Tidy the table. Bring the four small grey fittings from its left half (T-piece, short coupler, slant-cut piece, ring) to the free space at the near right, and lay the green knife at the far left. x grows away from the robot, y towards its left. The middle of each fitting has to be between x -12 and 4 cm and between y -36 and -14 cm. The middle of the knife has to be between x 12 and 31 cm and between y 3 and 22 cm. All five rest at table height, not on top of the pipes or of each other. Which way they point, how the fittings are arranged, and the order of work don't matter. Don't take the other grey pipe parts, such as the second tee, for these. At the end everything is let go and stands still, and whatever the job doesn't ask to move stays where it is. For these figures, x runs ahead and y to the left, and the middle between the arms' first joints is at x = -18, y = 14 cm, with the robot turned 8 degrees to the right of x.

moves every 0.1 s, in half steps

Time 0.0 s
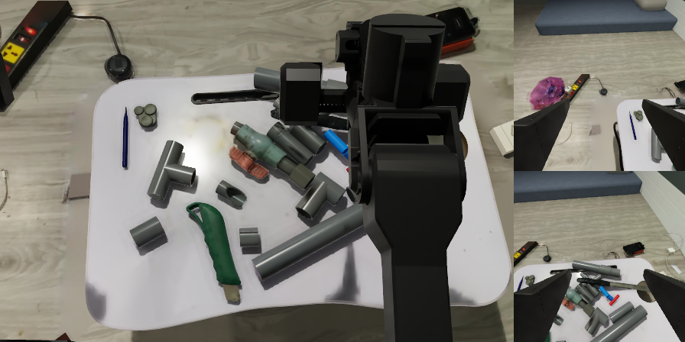C570 R525637330501565576600501498086 L408636335502560580600499498087

R479514497496502500463
R455528495492502502463
R424548490482504504478
R409562486473508504500
R396568484465512506507
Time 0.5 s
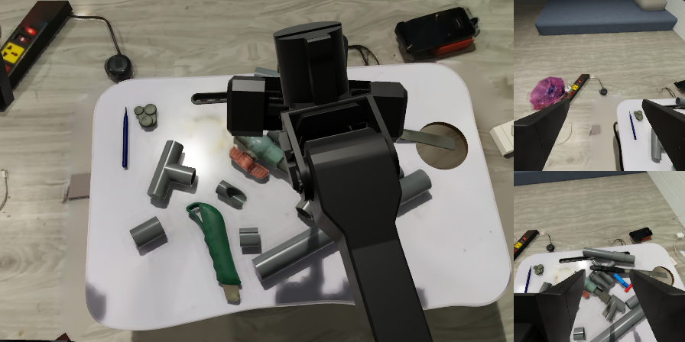C570 R509648328503576565600501493051 L408636335502560580600499498087

R392570484461512506500
R389570483457512508500
R389570483455514508500
R391570482455514508500
R388570481453514509500
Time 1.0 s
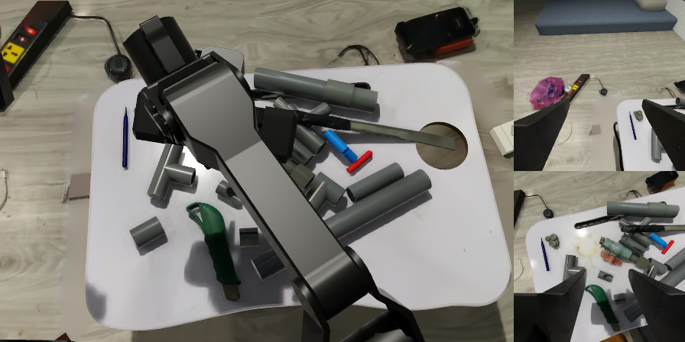C570 R482665324505595532598501481050 L408636335502560580600499498087

R387570483455512508500
R387570483457512508500
R403576483465510506500
R416580487471510505500
R452570492480506505500
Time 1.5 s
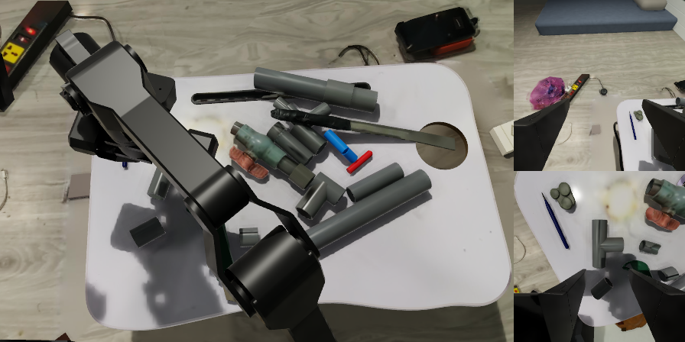C570 R459685321502600501596498471050 L408636335502560580600499498087

R479558497487504504500
R495532498495502503500
R497510499
hold
hold
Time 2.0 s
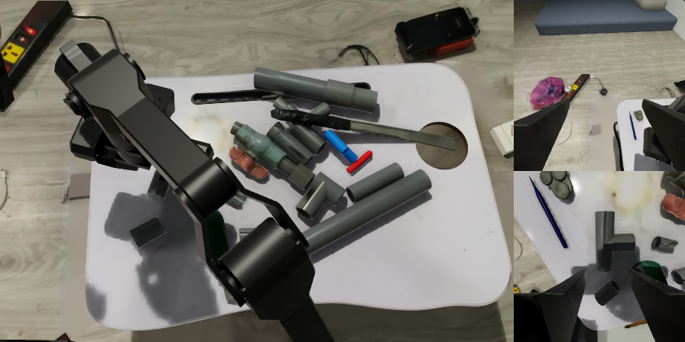C570 R458690321501600497595498470050 L408636335502560580600499498087

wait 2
R496518497
R492538493
R495552494
R496554495
R499548498
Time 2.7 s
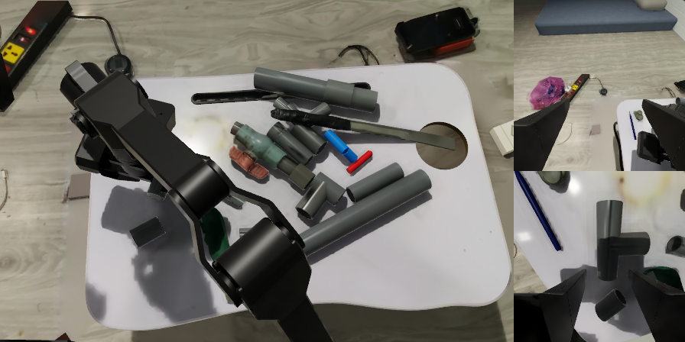C570 R457700319501600497596498470050 L408636335502560580600499498087

R500540500
R500528500
R498520501
R498510501500500500460
R500504500497500499460
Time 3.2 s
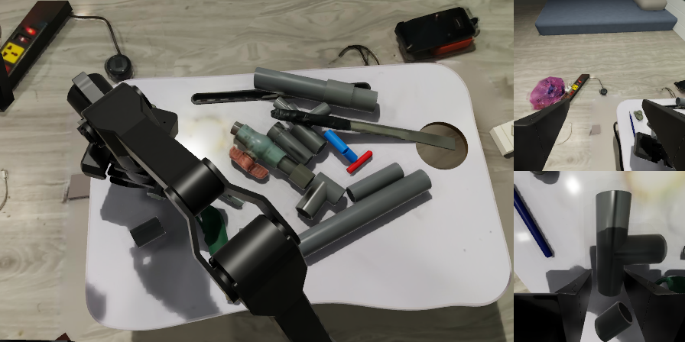C570 R457706319501600497595498470031 L408636335502560580600499498087

R500500500500500500464
R500500500500500500474
R500500500500500500474
R498500501500500500474
hold
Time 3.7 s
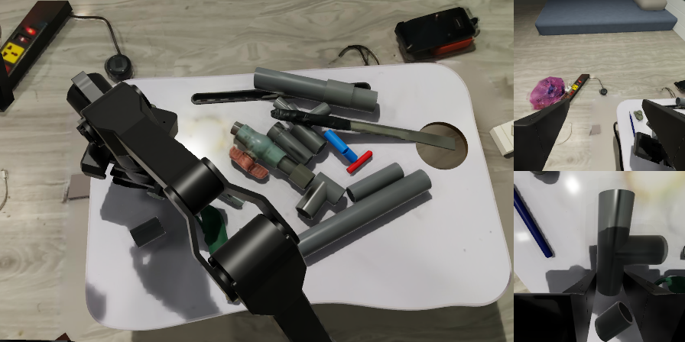C570 R457706319501600497595498470026 L408636335502560580600499498087

hold
R500478500
R500456500
R527430491
R552416484
R595440472500496500490
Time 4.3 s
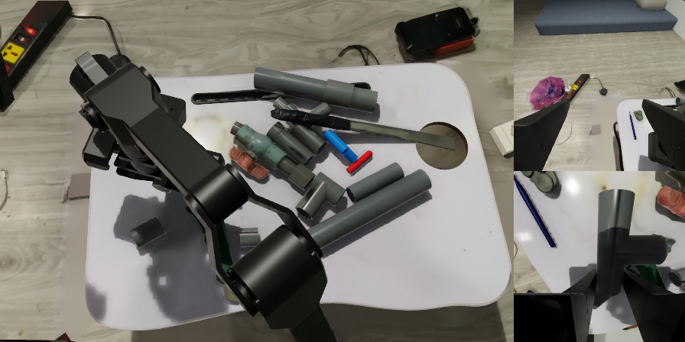C570 R464692317501600497595498470026 L408636335502560580600499498087

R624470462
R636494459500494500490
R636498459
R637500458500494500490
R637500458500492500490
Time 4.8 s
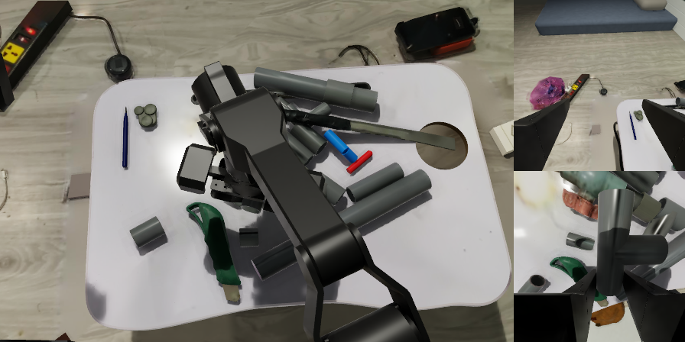C570 R498689307500600496597499475026 L408636335502560580600499498087

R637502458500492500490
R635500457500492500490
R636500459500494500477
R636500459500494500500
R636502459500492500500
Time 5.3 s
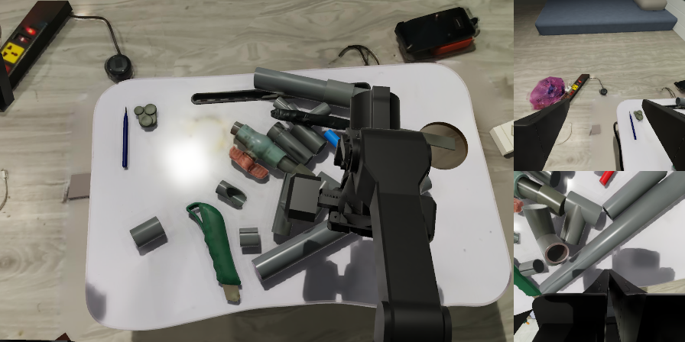C570 R532688297499600496598500480000 L408636335502560580600499498087

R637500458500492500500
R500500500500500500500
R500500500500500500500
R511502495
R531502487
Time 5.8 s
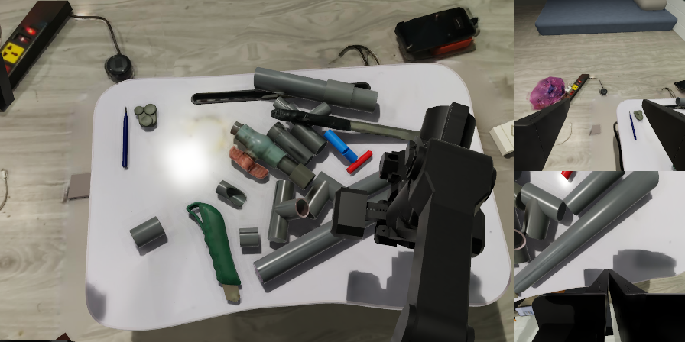C570 R543688294499600496599500483000 L408636335502560580600499498087

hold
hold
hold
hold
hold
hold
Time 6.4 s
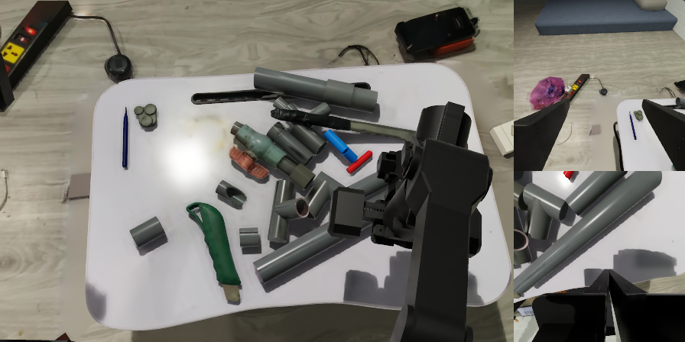C570 R542688294499600496598501482000 L408636335502560580600499498087

hold
R478500509494482496540
R454498520489462492540
R441498524482442486537
R442498522480434485516
R446498522479430484500
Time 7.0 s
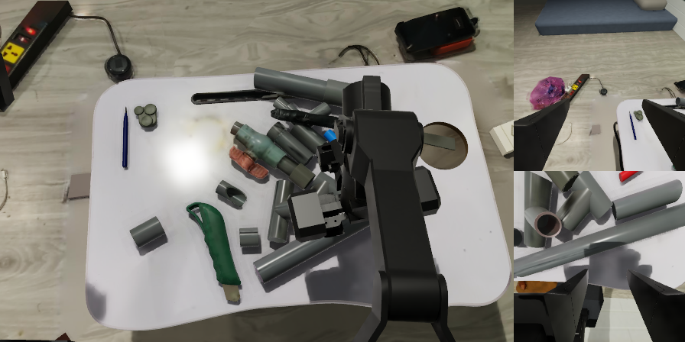C570 R530688299511598486597493524046 L408636335502560580600499498087

R450498520479430484500
R451498519479428484500
R451498522479428484500
R451500522479428484500
R449498523479428484500
